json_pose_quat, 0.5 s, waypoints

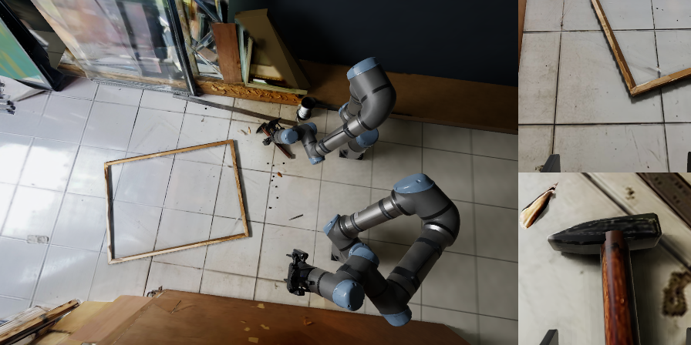R 507 -304 21, 32 -30 -90, -68 -73 0, 88. L 372 372 426, 46 0 -89, 0 -100 0, 87. Camera 505 205 1368, 3 -20 -98, -99 -14 0
{"right": {"position": [0.507, -0.304, 0.021], "rotation": [0.083, 0.906, -0.357, 0.210], "gripper": 0.088}, "left": {"position": [0.372, 0.372, 0.426], "rotation": [0.001, -0.971, 0.000, -0.239], "gripper": 0.087}}

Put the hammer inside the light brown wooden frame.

{"right": {"position": [0.508, -0.303, 0.022], "gripper": 0.048}}
